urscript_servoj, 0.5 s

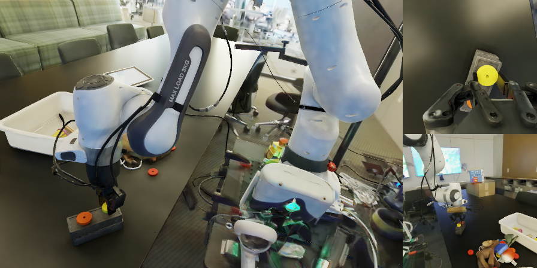R joints 12 32 16 -125 -21 155 -22, 475 279 84, 0 1 -100, -91 41 0, 35. Camera 182 641 604, 17 -83 -52, -95 -28 14
servoj([0.2155, 0.5667, 0.2774, -2.1760, -0.3619, 2.7020, -0.3830])
rq_move(149)

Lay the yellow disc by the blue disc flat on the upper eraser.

servoj([0.2301, 0.5963, 0.2632, -2.1529, -0.3677, 2.7056, -0.3787])
rq_move(254)
